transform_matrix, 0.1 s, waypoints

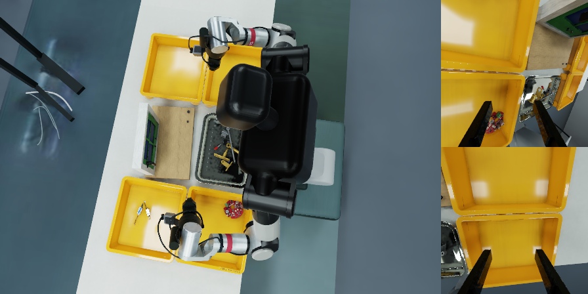R 249 -374 177, 7 -5 -100, -5 -100 5, 63. L 257 288 145, 16 -48 -86, 16 -85 50, 63. Camera 127 276 1457, 3 -20 -98, -99 -14 0
right matrix: 0.996 -0.054 0.068 0.249 -0.051 -0.998 -0.049 -0.374 0.071 0.045 -0.996 0.177; gripper: 0.063
left matrix: 0.974 0.164 0.157 0.257 0.220 -0.850 -0.479 0.288 0.055 0.501 -0.863 0.145; gripper: 0.063

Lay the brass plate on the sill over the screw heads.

left matrix: 0.950 0.221 0.219 0.267 0.311 -0.717 -0.624 0.255 0.018 0.661 -0.750 0.144
